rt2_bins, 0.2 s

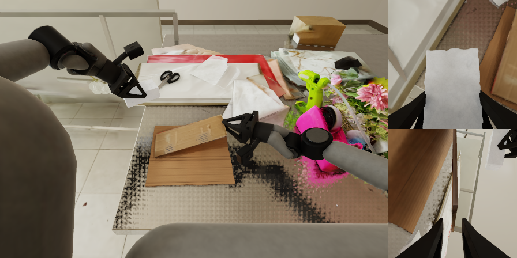R 488 -40 63, 50 84 -21, 0 24 97, 20. L 566 230 133, 31 -57 -76, -88 -47 0, 49. Base. Camera 65 60 482, 69 0 -72, 1 -100 0

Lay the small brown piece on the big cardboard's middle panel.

0 125 133 121 117 136 130 151 128 128 128 128 128 128 130 128 128 128
